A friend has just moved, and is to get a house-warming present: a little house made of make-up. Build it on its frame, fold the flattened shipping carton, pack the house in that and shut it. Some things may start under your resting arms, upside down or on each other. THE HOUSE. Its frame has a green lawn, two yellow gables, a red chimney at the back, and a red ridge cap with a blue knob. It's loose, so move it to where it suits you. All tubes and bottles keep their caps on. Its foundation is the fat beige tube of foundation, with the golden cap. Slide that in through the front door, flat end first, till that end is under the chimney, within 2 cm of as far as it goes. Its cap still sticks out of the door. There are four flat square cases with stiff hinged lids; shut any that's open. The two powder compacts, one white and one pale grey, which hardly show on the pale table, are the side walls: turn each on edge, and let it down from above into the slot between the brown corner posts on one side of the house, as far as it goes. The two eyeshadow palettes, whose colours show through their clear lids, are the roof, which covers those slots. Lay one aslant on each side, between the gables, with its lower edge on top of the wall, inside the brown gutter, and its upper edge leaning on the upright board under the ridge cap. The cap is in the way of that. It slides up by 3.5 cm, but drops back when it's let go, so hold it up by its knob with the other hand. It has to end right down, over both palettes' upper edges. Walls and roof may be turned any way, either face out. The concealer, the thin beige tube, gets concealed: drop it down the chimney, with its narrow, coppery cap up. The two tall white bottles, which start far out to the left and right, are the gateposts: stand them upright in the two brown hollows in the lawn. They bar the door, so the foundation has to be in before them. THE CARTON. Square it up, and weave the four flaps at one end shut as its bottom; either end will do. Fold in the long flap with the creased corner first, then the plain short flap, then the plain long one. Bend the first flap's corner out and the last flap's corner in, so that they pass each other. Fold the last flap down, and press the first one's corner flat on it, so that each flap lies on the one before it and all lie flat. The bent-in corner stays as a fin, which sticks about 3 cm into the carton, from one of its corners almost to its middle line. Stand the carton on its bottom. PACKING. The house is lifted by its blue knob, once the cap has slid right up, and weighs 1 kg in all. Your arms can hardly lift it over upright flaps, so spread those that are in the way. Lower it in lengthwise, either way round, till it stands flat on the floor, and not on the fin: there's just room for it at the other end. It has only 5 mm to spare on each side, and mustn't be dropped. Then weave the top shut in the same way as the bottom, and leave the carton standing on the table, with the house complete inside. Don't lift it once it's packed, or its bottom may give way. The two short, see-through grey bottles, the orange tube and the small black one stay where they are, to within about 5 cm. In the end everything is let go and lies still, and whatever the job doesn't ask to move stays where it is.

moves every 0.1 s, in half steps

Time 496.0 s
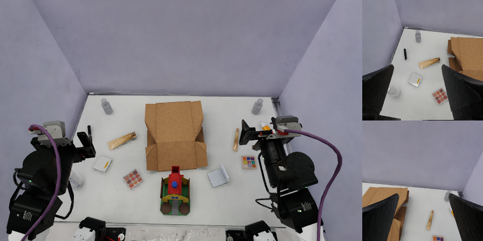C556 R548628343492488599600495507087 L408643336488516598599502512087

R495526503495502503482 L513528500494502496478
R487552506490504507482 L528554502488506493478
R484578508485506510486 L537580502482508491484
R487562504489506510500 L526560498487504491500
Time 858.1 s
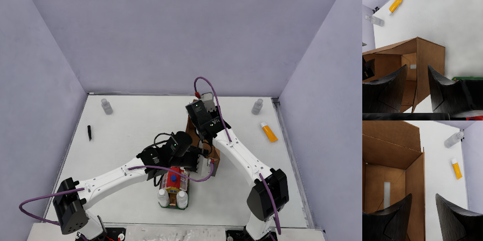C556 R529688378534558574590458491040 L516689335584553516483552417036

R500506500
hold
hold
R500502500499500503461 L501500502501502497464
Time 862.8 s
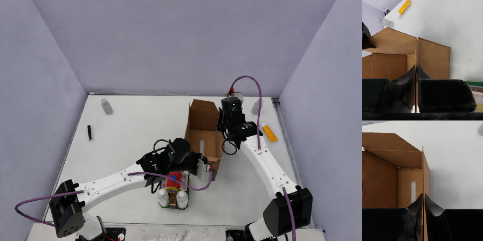C556 R535687378498564577599514491003 L517689335586546523487562423003

R519504515508508543498 L497502508516494501498
R519502515508508543499 L495504509514494502498
R517502516508506543498 L496502511516494501498
R518504518508506543499 L496502511514494502498
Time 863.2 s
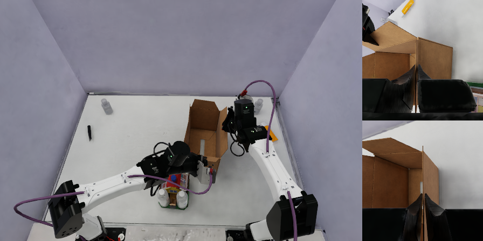C556 R537688379487561578594531491003 L517690335586544526489565425003

R518504518508506543498 L496502511516492501498
R518504518510508542498 L497502513514492502498
R518504518510508542498 L497502513516492501498
R520506517510508542499 L497502513514492502498
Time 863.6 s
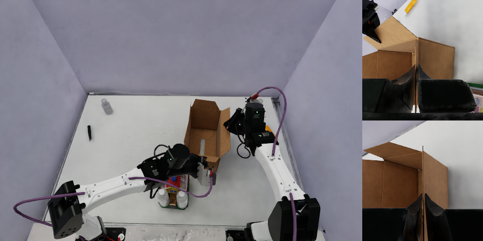C556 R539689379476555580586550491003 L517690335586543529490568428003

R518504518508506543499 L497500513516492501498
R518504518508506543498 L497500513516492501498
R518506518508506543498 L497500513516492501498
R518506518508508543499 L497500513516492501498
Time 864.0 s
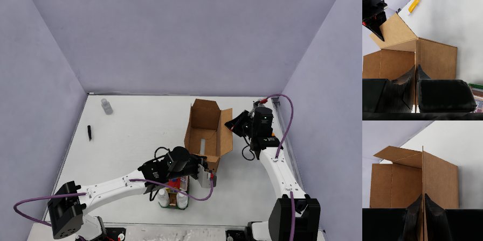C556 R541690380465546582572569492003 L517691336585540533492572432003

R518506518508508543499 L497500513516492501498
R518506518510508542499 L497500513516492501498
R519508520510508542499 L498500514516492501498
R519508520509508545498 L498500514516490501498
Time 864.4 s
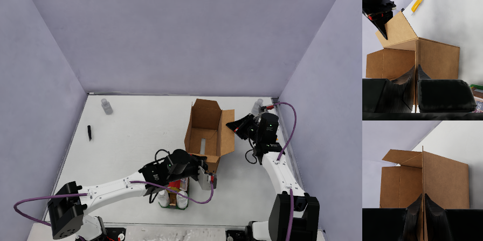C556 R543691380458536584557582493003 L517691336585538536493576435003

R517508521509506545498 L496500515516490501498
R515510522509506545498 L496500515516490501498
R515512522509504545499 L496500515516490501498
R515512522509506545499 L496502515516490501498
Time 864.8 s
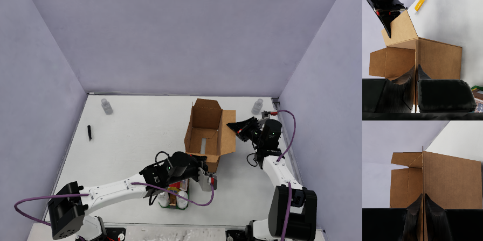C556 R544692380453524585539592496003 L517691336585536539495578438003

R515512522509506545498 L498502514516490501498
R517514521511506544499 L498502514517490503498
R519514520509508545498 L498504514517492503498
R518512518507508532498 L500504513515492504498
